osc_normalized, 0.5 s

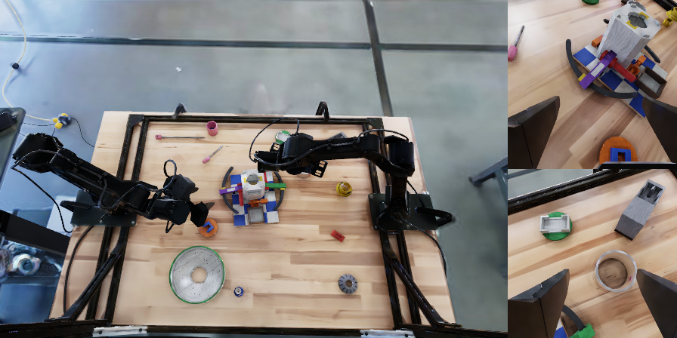R 152 -145 120, 54 -21 -81, -38 -93 -1, 62. L 12 166 106, 44 -63 -64, -67 -71 24, 79. Camera -314 6 1024, 42 0 -91, 1 -100 1

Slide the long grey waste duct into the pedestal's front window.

[0.106, -0.124, -0.027, 0.010, 0.001, -0.226, -0.50, -0.083, -0.017, -0.011, -0.105, -0.128, -0.110, -0.99]
